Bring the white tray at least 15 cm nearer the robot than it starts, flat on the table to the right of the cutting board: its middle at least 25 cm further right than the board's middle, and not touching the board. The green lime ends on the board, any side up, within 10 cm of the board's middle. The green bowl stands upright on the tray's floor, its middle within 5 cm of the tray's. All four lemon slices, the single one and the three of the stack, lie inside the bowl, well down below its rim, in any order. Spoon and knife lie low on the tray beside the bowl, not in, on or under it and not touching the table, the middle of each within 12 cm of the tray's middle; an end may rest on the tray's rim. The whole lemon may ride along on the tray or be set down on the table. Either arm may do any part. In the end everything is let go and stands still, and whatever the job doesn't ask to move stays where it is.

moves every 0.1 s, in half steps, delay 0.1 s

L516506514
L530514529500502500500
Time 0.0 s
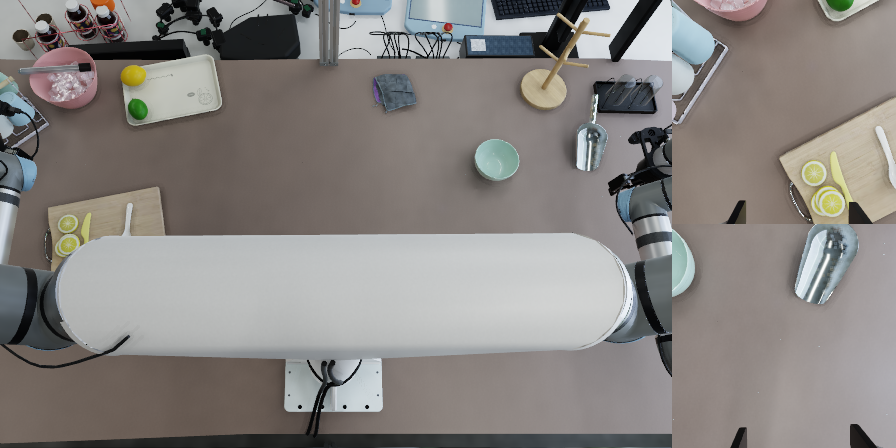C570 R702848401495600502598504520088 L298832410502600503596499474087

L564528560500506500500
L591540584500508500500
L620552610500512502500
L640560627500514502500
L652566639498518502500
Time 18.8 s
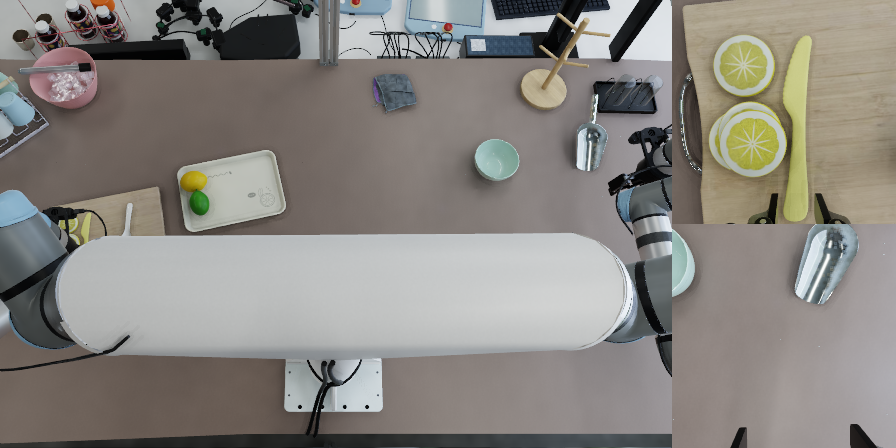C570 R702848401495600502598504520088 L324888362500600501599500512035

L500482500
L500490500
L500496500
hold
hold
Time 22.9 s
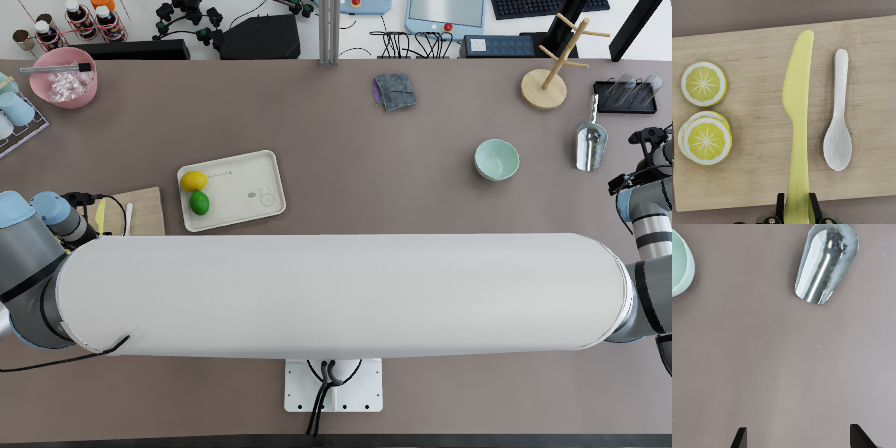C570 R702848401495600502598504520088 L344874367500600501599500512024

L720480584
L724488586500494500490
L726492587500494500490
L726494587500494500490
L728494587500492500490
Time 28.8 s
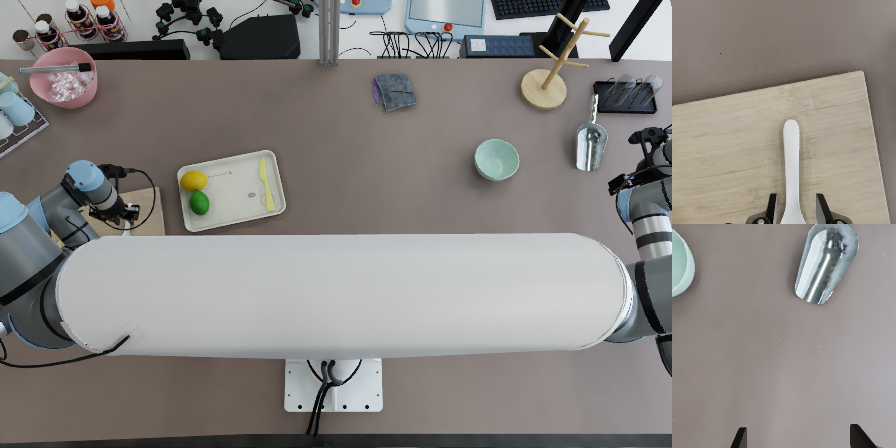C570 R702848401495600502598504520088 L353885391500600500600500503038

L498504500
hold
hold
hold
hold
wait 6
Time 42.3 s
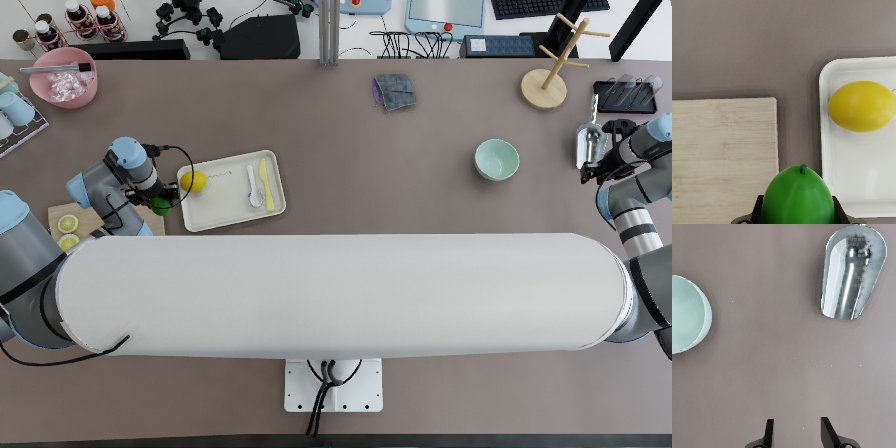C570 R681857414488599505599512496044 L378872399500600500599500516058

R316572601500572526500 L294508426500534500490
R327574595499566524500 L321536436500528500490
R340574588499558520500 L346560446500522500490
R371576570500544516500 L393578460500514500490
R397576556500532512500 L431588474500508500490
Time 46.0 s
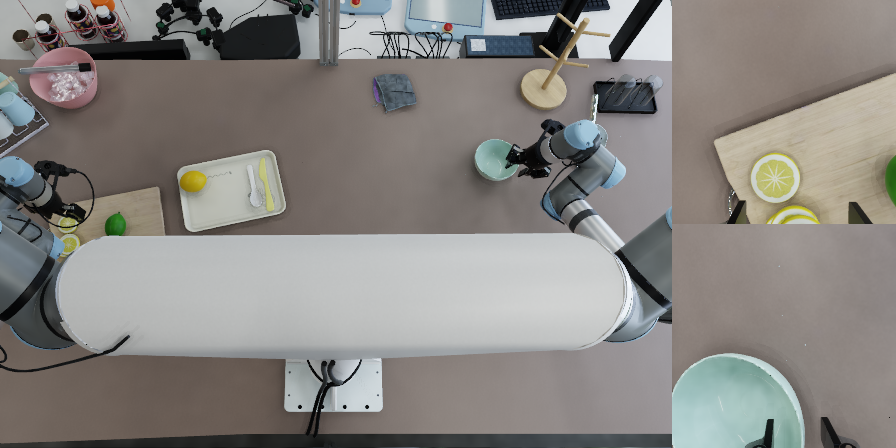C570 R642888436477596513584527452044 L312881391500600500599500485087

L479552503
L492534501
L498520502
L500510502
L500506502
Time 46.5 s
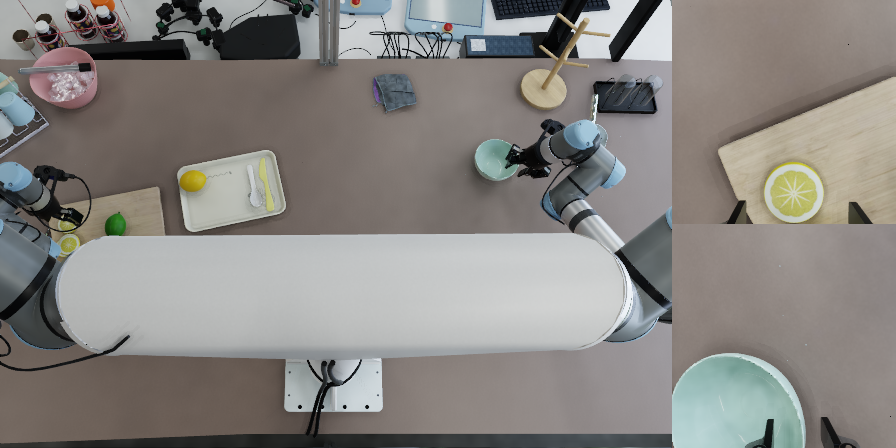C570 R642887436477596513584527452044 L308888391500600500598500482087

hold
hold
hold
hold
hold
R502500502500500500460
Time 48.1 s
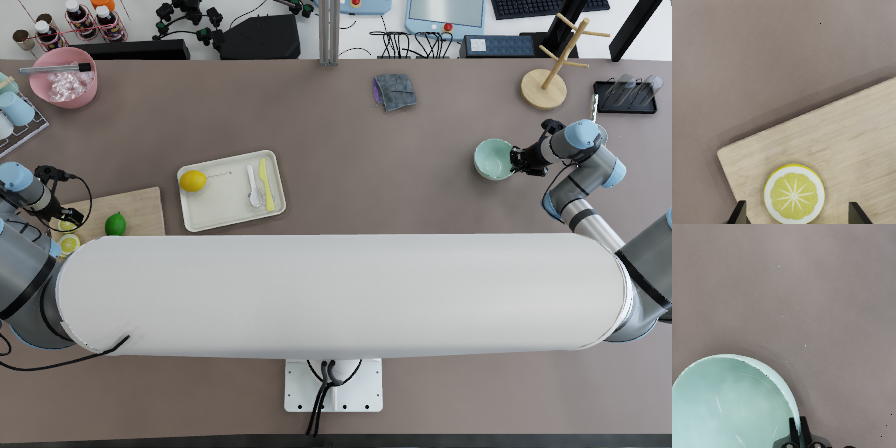C570 R642888436476596513583527452005 L308889392500600500598500482087

R498472500
R498444500
R463414493
R427394488
R372410478
R330432472
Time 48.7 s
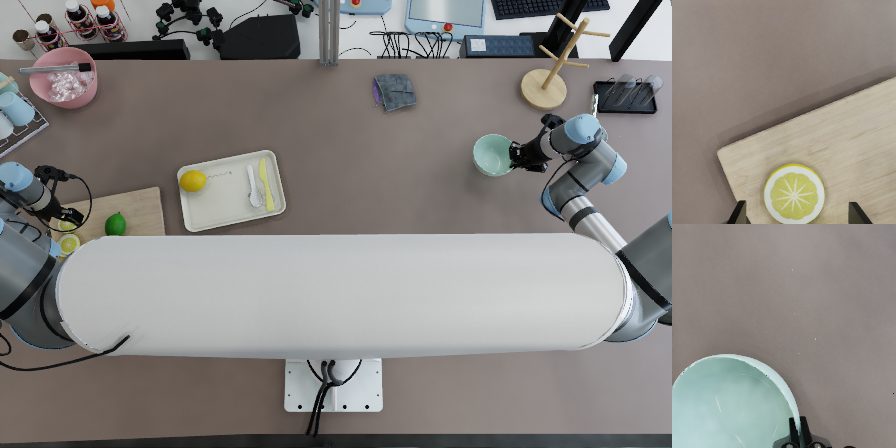C570 R638879436476596513584527452005 L308889392500600500598500482087

R297460465
R277478464
R267488463
R261494462
R261498462
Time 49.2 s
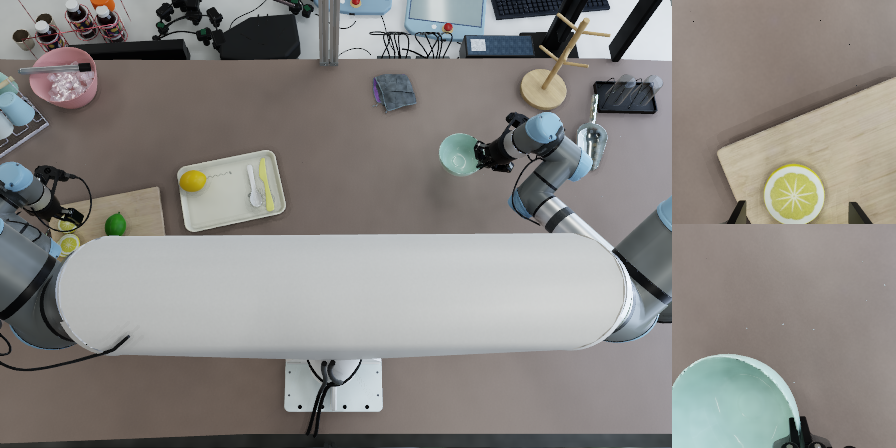C570 R608872431477596513584527452005 L308889392500600500598500482087

R259498462
R259500462
R257500461
R257500461
R257500461
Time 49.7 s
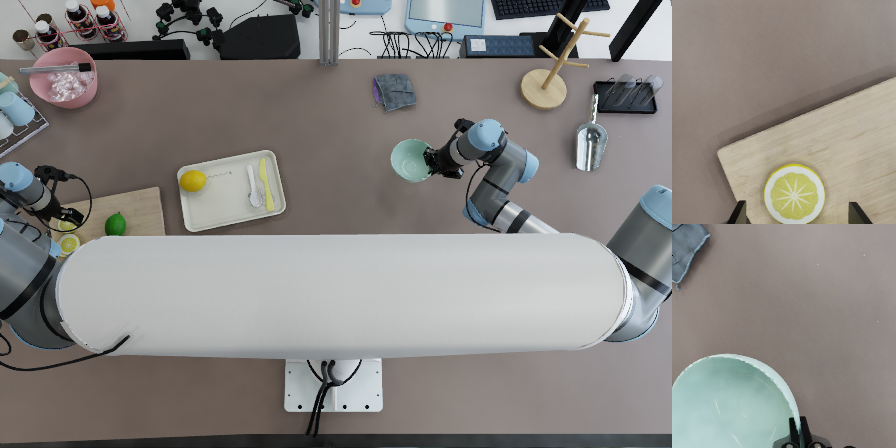C570 R572872426477596513584527452005 L308889391500600500598500482087

R257498461
R259500462
R259500460
R259500462
R259500462
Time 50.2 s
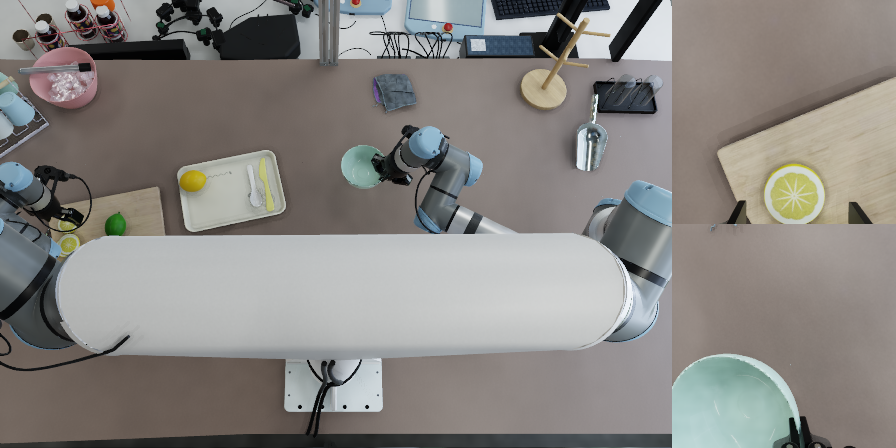C570 R536872421476596513584527452005 L308889391500600500598500482087

R259500462
R259500462
R259500462
R259500462
R259500462
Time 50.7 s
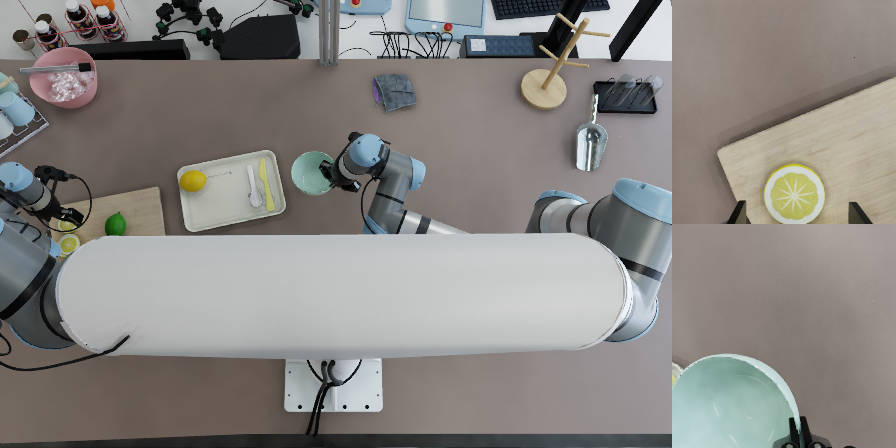C570 R500872415476596513583527452005 L308889392500600500598500482087

R257500461
R257500459
R261502460
R265504461
R289522466
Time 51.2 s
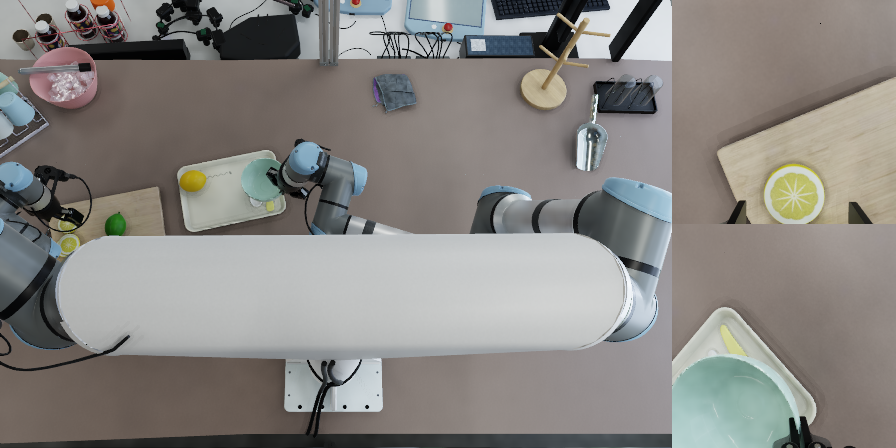C570 R464872410477596513584527452005 L308889392500600500598500482087

R310538469
R362560476
R406576483
R445574488
R471566494
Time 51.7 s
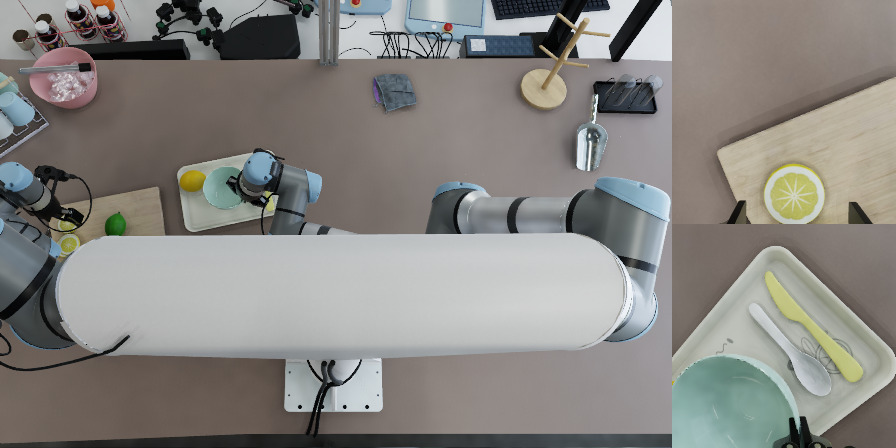C570 R438879406477596513584527452005 L308889392500600500598500482087

R484546496
R492530497
R496516497
R496508497
R498502498
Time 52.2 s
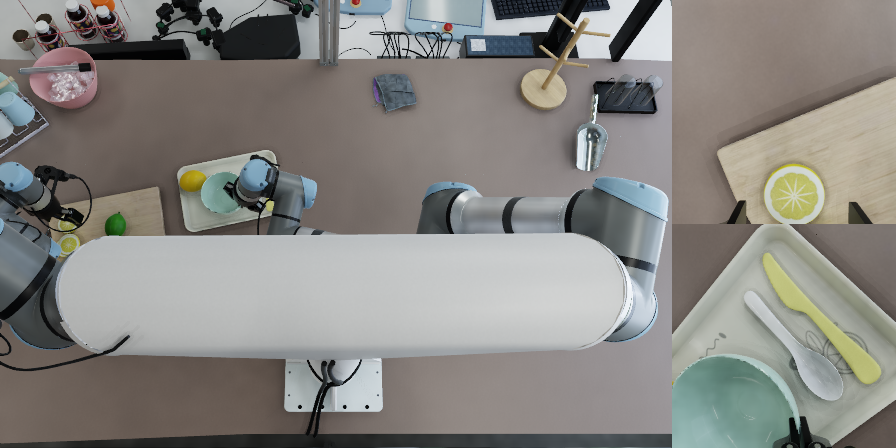C570 R436886406477596513584527452005 L308889392500600500598500482087

hold
hold
hold
hold
R500498500500500500527 L500510500500500500494
R500498500500500500527 L498522502500500500494
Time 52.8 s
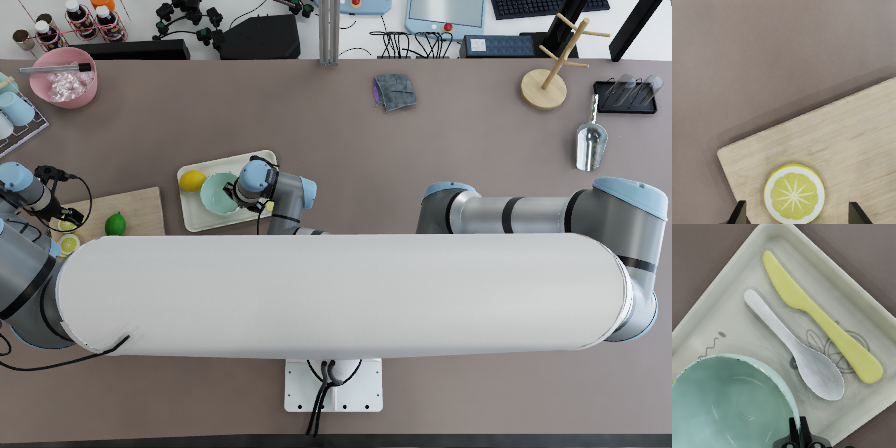C570 R435886406476596513584527452005 L308889392500600500598500482087

R507476497500500500527 L498528502500500500494
R513456494500500500527 L498528502
R536416489500500500519 L498522502
R559384484 L500514500
R605374485497502495500 L500508500
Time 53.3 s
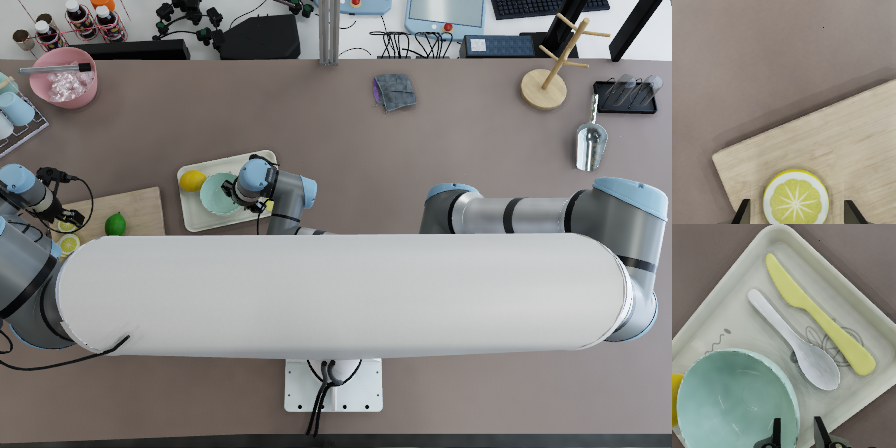C570 R436881404476596513584527452032 L308892392500600500598500482081

R646374482495502491500 L500504500
R686398484492500487500
R712418488490500482500
R716440488490500482500
R713452492490500482500
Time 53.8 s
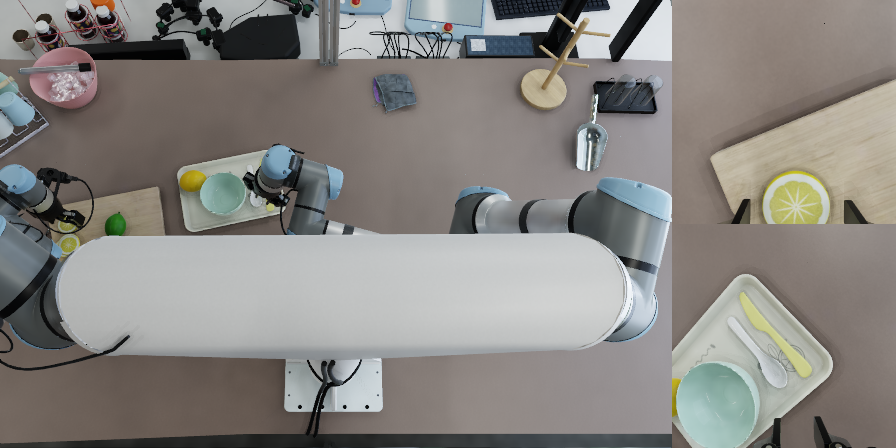C570 R457864402481598510585522451032 L308893392500600500598500482081

R689464493494500487500
R666470495495500489500
R630478496497500493500
R599484498
R565490499
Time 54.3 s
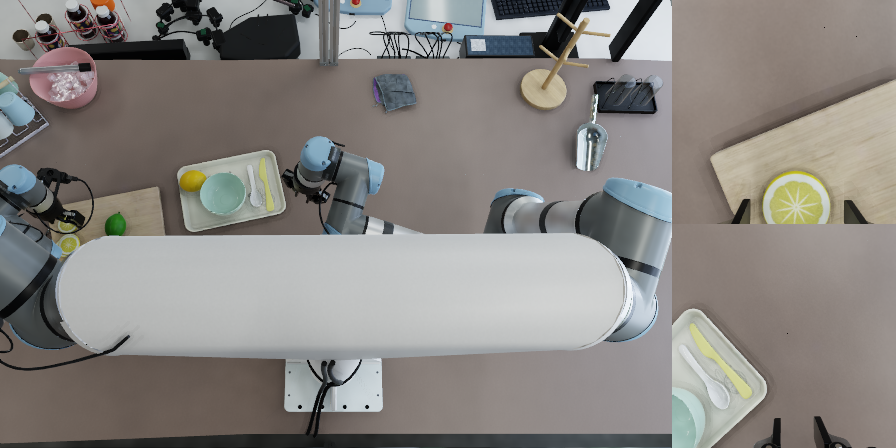C570 R484858400487599507586515451032 L308893392500600500598500482081

R540496502
R522500503
R514500504
R508502503
R506502503
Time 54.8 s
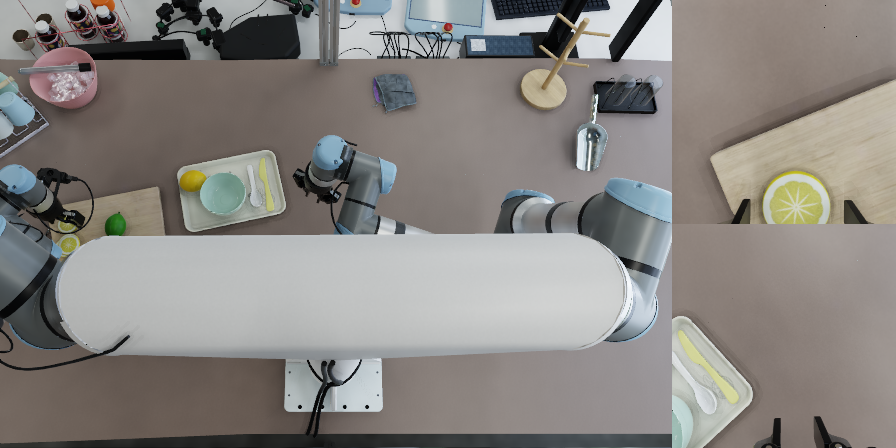C570 R490857400488599507586514451032 L308893392500600500598500482081

R504502503
hold
hold
hold
hold
L500500500500500500468
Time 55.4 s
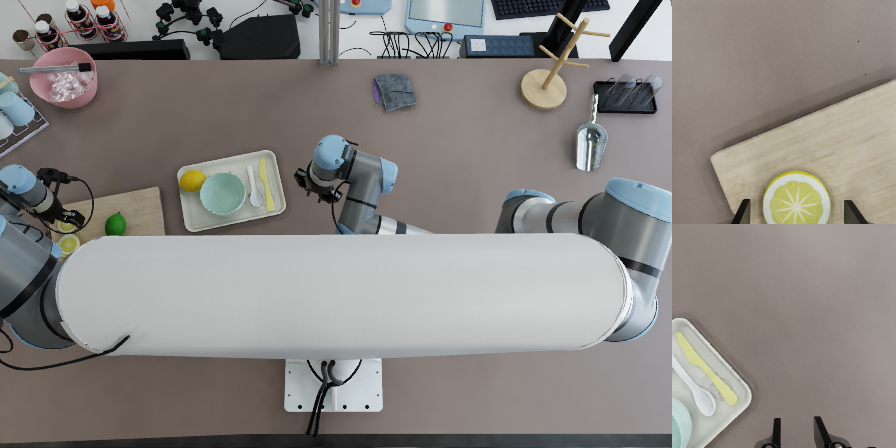C570 R491857400488599507586514451032 L308893392500600500598500482081

L500500500500500500468
L500500500500500500468
hold
L500500500500500500480
L500500500500500500490
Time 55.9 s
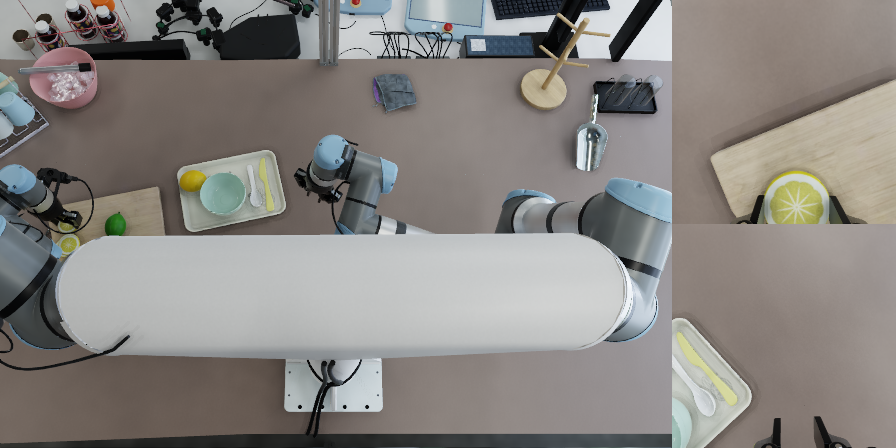C570 R491857400488599507586514451032 L308893392500600500598500482058

L500500500500500500490
L500474500500500500460
L500448500500500500460
L510402501500500500460
L522364503
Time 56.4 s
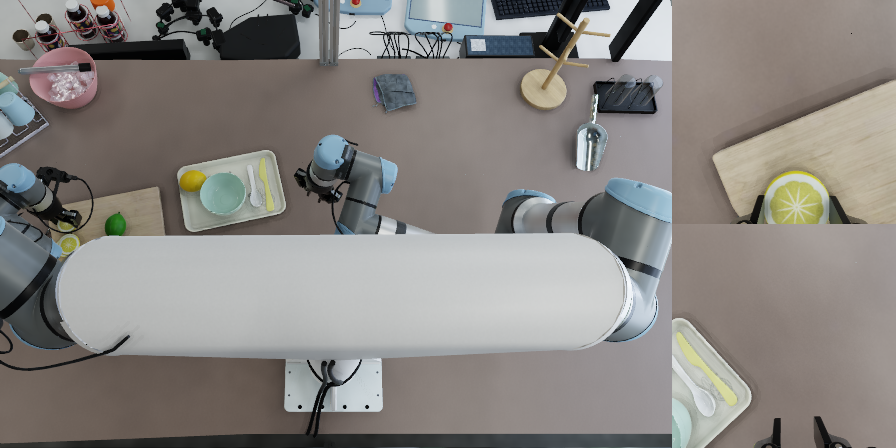C570 R491857400488599507586514451032 L308890392500600500598500482058

L571362512500504500490
L617372519500506500490
L662408527500510500490
L693440532500512500490
L711468534500514500490
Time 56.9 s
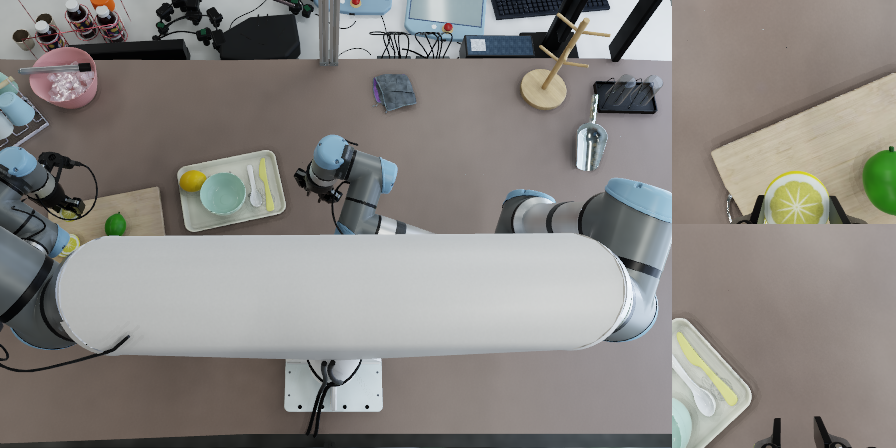C570 R491857400488599507586514451032 L320872394500600500598500480058

L723484538502514500490
L727492538500514500490
L729496539500516500490
L731498539500516500490
L731500539500516500490
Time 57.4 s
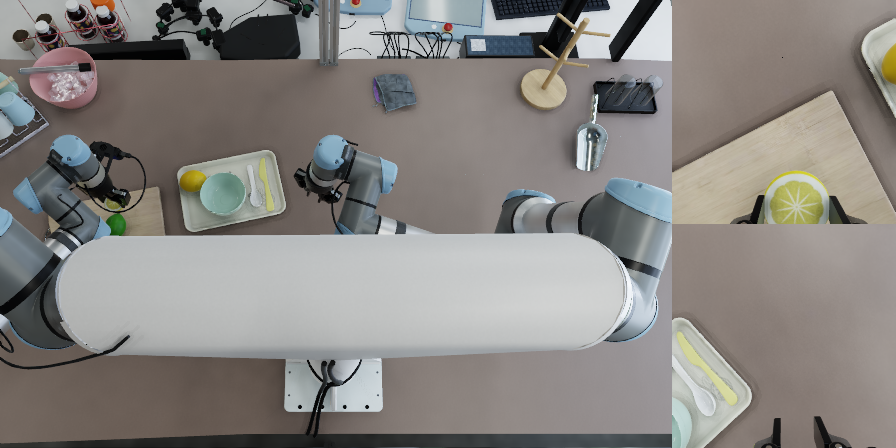C570 R491857400488599507586514451032 L353869400500600500596500473058

L733500537500516498490
L733500537500516498490
L733500537500516500490
L731498537500514500490
L723512538500512500490
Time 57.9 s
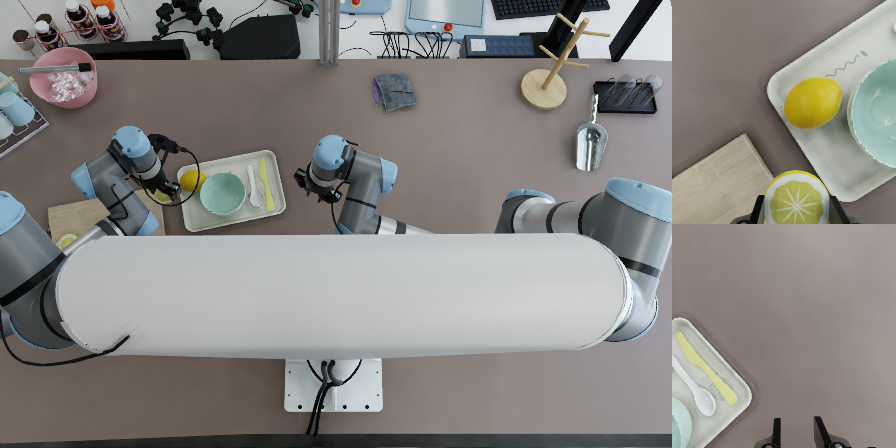C570 R491857400488599507586514451032 L388869406500600500594500465058

L715526535500512500490
L674560529500508500490
L638588522500508500490
L591602515
L555606508
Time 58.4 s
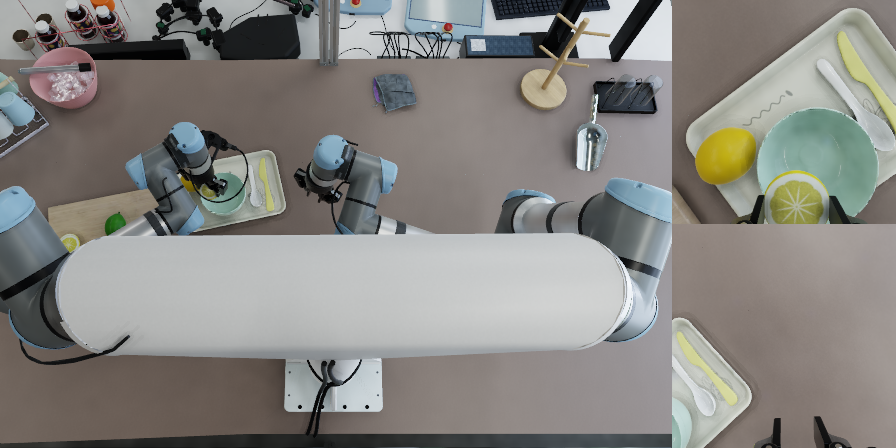C570 R491857400488599507586514451032 L416875412500600500591500459058

L530592504
L514576502
L506550499
L504532499
L502518498
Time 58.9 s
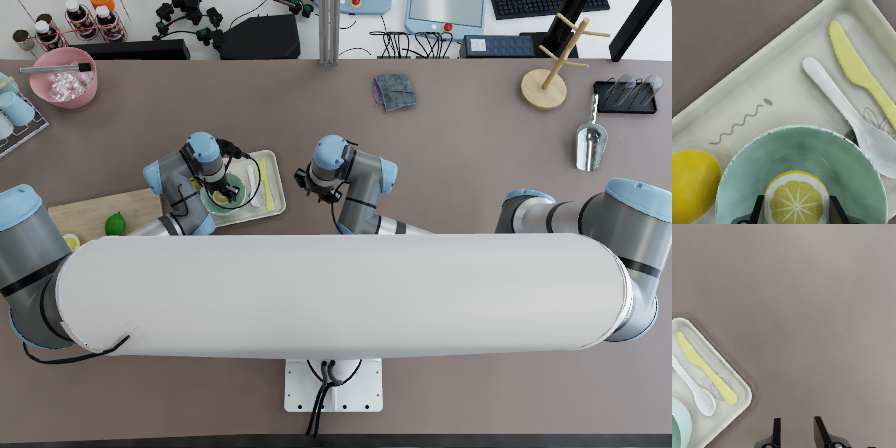C570 R491857400488599507586514451032 L422888412500600500591500458058

L502510500
L502506500
hold
hold
hold
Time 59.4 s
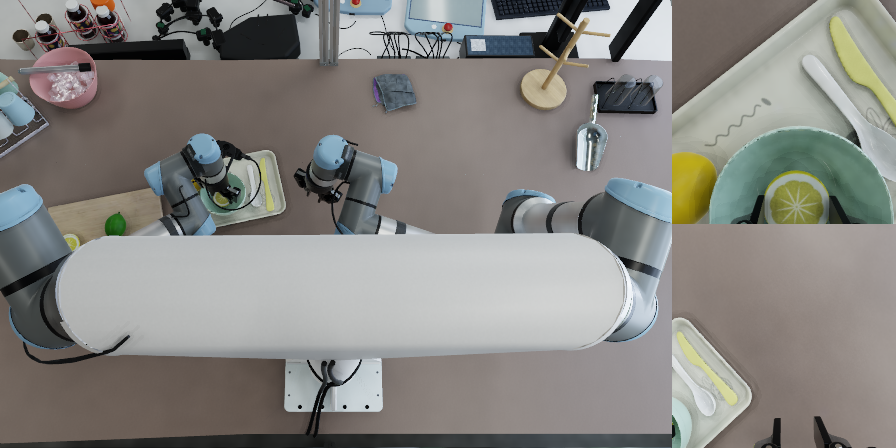C570 R491857400488599507586514451032 L422889412500600500591500458058

hold
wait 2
L500498500500500500514
L500498500500500500511
L498476500500500500511
L498452500500500500511
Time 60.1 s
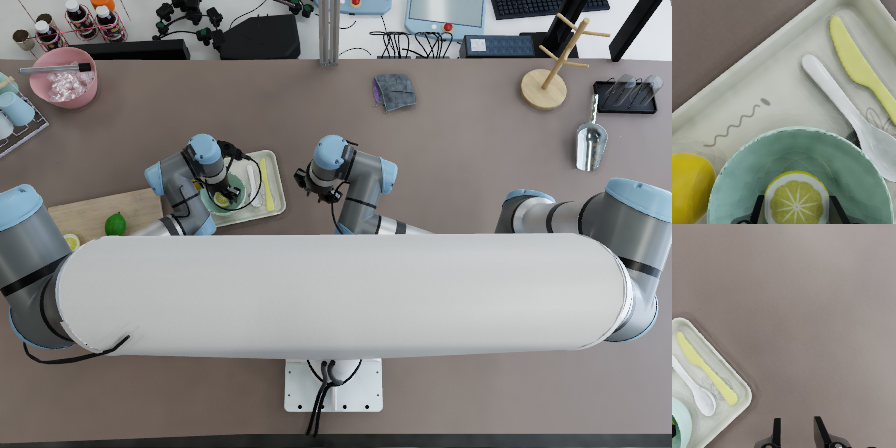C570 R491857400488599507586514451032 L422889412500600500591500458058

L481412493500500500511
L461378488
L409386469500504500500
L365406455500508500500
L325440439500512500500
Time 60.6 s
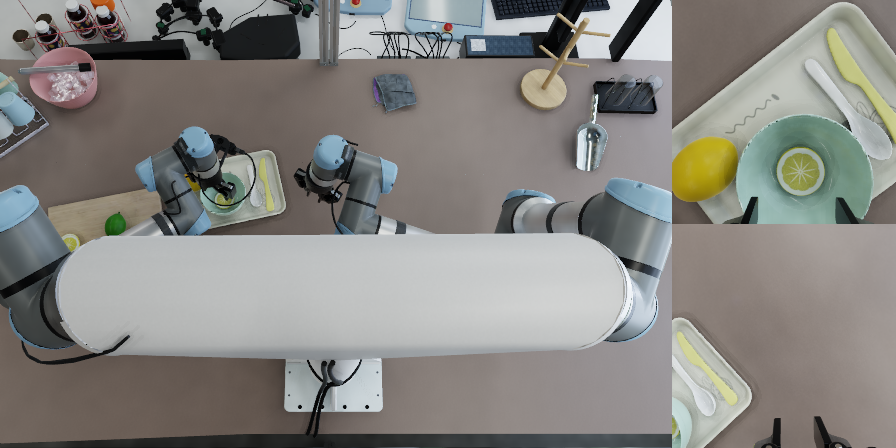C570 R491857400488599507586514451032 L418877411500600500591500458069

L300468431500516500500
L288486425500520500500
L281496422500522500500
L279502422500524500500
L277504422500524500500
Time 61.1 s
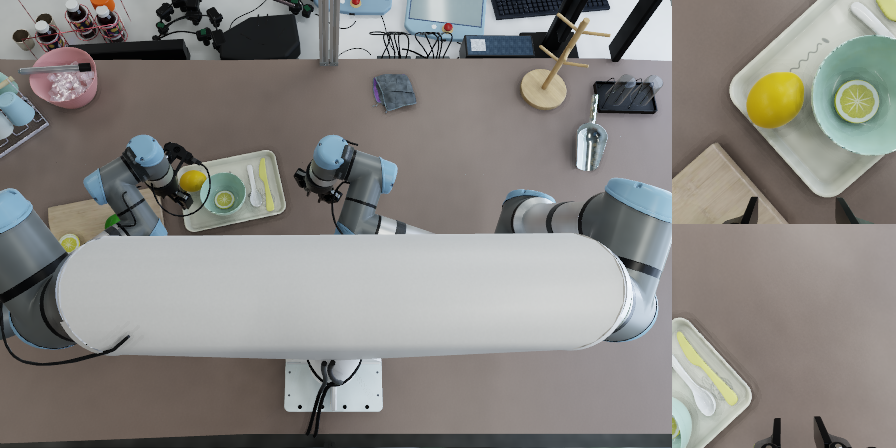C570 R491857400488599507586514451032 L388872401500600500587500450069

L277506420500524500500
L275506420502526500500
L273508419500526500500
L273508419500526500500
L273510419500524500500
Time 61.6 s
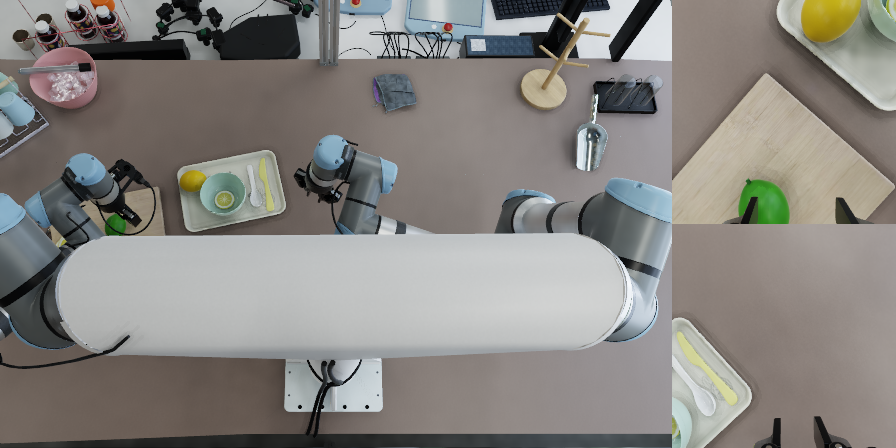C570 R491857400488599507586514451032 L355874389500600500579500439069

L275510418500522500500
L289522421500520500500
L302532427500516500500
L347554442500514500500
L387572458500510500500
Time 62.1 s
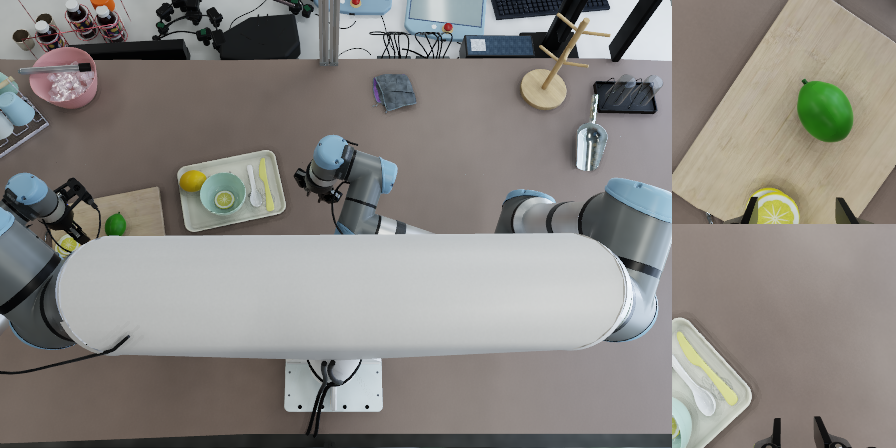C570 R491857400488599507586514451032 L323876378500600500572500431069

L429574472500506500500
L458568484
L479550491
L490532497
L496518499
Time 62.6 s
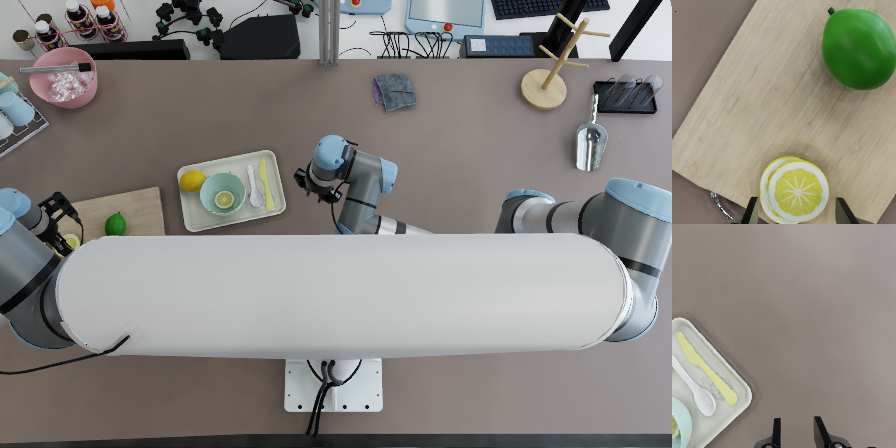C570 R491857400488599507586514451032 L312886374500600500570500428069

L498508500
hold
hold
hold
hold
L498516500500500500518
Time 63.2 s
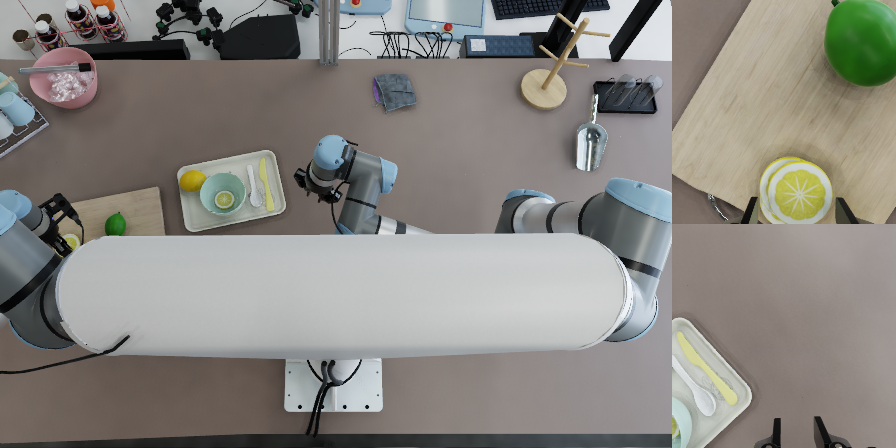C570 R491857400488599507586514451032 L311888374500600500570500428069

L498530502500500500518
L498536500500500500518
L498538500500500500518
L498528500500500500506
L500518500
